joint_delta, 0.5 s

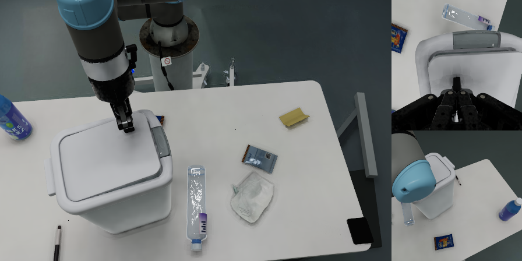R joints 119 -100 -77 -83 92 -100, 592 192 361, 14 12 -98, 76 62 18, 0. Camera 849 441 979, -43 -16 -89, -37 93 1

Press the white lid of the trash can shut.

R507503488508493506500
